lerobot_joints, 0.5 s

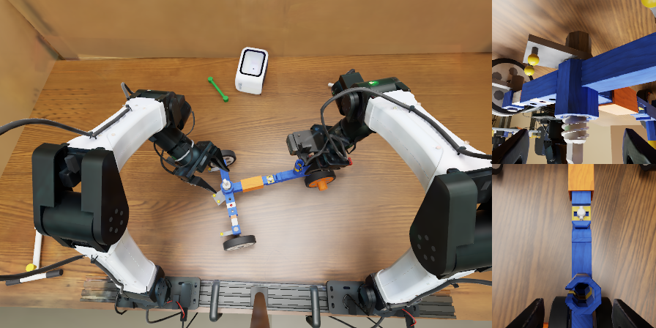R joints 11 105 79 -70 -31 -94, 298 -106 136, -15 48 -86, 97 26 -2, 46. L joints -7 110 76 -77 38 -63, 260 112 121, -35 -58 -73, 88 -48 -3, 59. Camera 42 6 748, 38 5 -92, 2 -100 -5
{"right_j1.pos": 10.7, "right_j2.pos": 104.7, "right_j3.pos": 79.1, "right_j4.pos": -69.8, "right_j5.pos": -31.2, "right_j6.pos": -94.5, "right_grip.pos": 46, "left_j1.pos": -6.8, "left_j2.pos": 109.6, "left_j3.pos": 76.0, "left_j4.pos": -76.6, "left_j5.pos": 38.1, "left_j6.pos": -62.9, "left_grip.pos": 58}

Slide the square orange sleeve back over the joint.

{"right_j1.pos": 10.1, "right_j2.pos": 105.0, "right_j3.pos": 80.4, "right_j4.pos": -70.1, "right_j5.pos": -30.6, "right_j6.pos": -95.2, "right_grip.pos": 46, "left_j1.pos": -6.2, "left_j2.pos": 110.0, "left_j3.pos": 78.3, "left_j4.pos": -78.0, "left_j5.pos": 36.6, "left_j6.pos": -61.3, "left_grip.pos": 58}
